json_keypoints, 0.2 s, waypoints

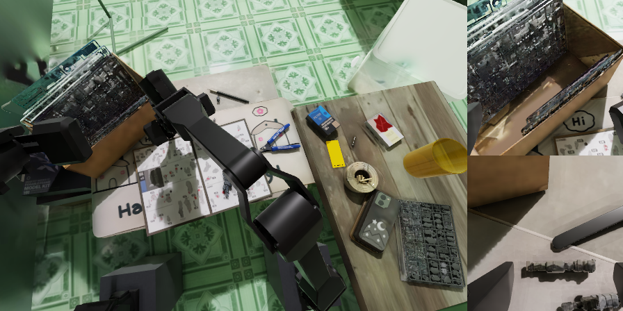R 470 65 36, 45 21 -87, 44 -90 0, 55. L 352 230 280, 75 2 -66, 2 -100 0, 86. Camera 177 -56 584, 29 -4 -96, -13 -99 0
{"right": {"points": [416.2, 39.1, 140.7, 453.1, 98.4, 36.2, 486.1, 31.4, 36.5]}, "left": {"points": [262.0, 228.2, 358.5, 353.5, 177.0, 279.6, 351.3, 283.0, 279.6]}}

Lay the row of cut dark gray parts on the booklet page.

{"right": {"points": [421.0, 41.1, 129.5, 458.4, 100.6, 25.3, 491.0, 33.5, 25.5]}, "left": {"points": [261.9, 228.2, 358.4, 353.4, 177.0, 279.6, 351.3, 283.0, 279.7]}}
